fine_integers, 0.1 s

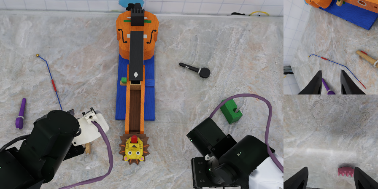R 180 -171 80, 12 3 -99, 7 -100 -2, 57. L 279 152 196, 78 -11 -61, -59 -45 -67, 22. Camera 1 8 841, 47 -2 -88, 1 -100 2
17958,-17108,7995,-31061,-1077,-1941,5719,27852,15239,19622,-21200,13800,-11197,2247

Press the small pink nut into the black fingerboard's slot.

14234,-20371,7655,-31414,-355,-126,5776,27852,15240,19621,-21175,13797,-11201,2226
